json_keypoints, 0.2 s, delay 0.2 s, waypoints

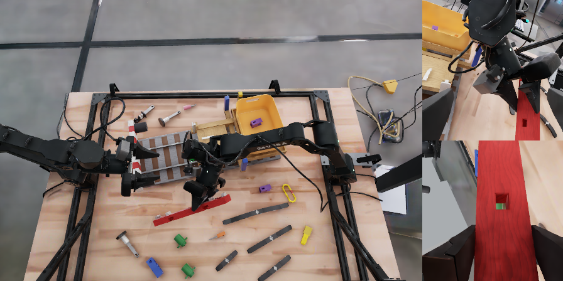R -124 40 133, -75 36 -56, 41 -41 -82, 44. L -30 159 244, 4 -96 -28, -92 -15 35, 80. Camera -315 -10 1017, 43 1 -90, -1 -100 -1
{"right": {"points": [-34.1, -3.4, 199.4, -137.3, 52.6, 158.9, -111.0, 26.6, 106.6]}, "left": {"points": [-35.6, 274.4, 278.1, -76.3, 152.1, 261.7, 15.8, 166.9, 226.3]}}

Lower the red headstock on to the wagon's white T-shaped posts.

{"right": {"points": [-33.6, -3.6, 199.0, -127.7, 43.5, 140.5, -119.5, 35.4, 124.2]}, "left": {"points": [-96.7, 228.9, 270.8, -131.3, 124.3, 202.0, -37.4, 152.8, 183.8]}}
